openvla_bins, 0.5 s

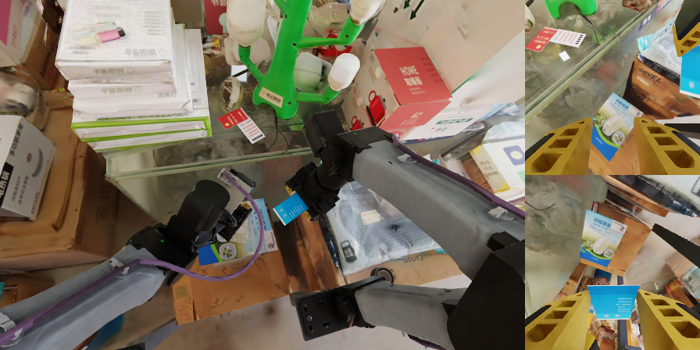R 89 62 592, -26 43 87, 57 79 -22, 45. L -61 56 579, 37 -27 89, 79 59 -15, 40. Camera 615, 12 -40 -91

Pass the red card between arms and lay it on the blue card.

167 144 132 130 127 127 111 133 112 137 132 113 95 76
